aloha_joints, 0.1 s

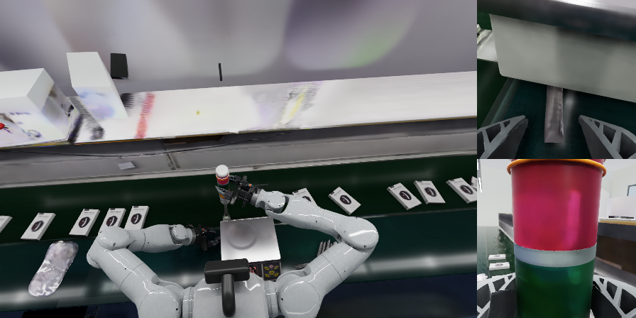R joints -155 28 150 -123 95 -16 4, 443 24 418, 47 88 4, 88 -48 2, 51. L joints 161 40 -113 -110 -68 -10 -10, 342 94 30, 17 -69 -71, -97 -25 0, 45. Camera -74 -43 1198, 64 -2 -77, -7 -100 -3
[2.814, 0.706, -1.967, -1.920, -1.189, -0.171, -0.180, 0.57, -2.703, 0.494, 2.622, -2.140, 1.659, -0.279, 0.061, 0.64]

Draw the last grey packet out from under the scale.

[2.807, 0.747, -1.943, -1.915, -1.217, -0.201, -0.164, 0.57, -2.690, 0.500, 2.623, -2.168, 1.641, -0.269, 0.033, 0.11]
